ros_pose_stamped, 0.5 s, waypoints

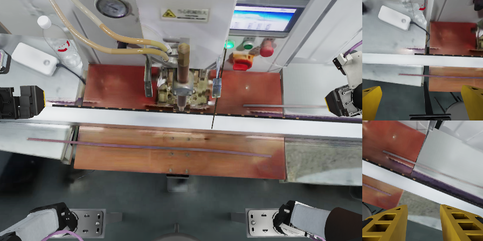R 289 -391 248, 34 4 -94, 34 -94 8, 33. L 270 347 296, 46 -1 -89, -1 -100 1, 93. Camera 37 -8 877, 30 -1 -95, 0 -100 1
right_pose: {position: {x: 0.2887, y: -0.3909, z: 0.2476}, orientation: {x: 0.968, y: 0.179, z: 0.175, w: 0.010}}
right_gripper: {position: 0.0330}
left_pose: {position: {x: 0.2699, y: 0.3474, z: 0.2963}, orientation: {x: 0.971, y: -0.002, z: 0.239, w: 0.006}}
left_gripper: {position: 0.0930}

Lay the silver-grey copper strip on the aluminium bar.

right_pose: {position: {x: 0.3091, y: -0.4181, z: 0.1960}, orientation: {x: 0.906, y: 0.406, z: 0.120, w: -0.001}}
right_gripper: {position: 0.0331}
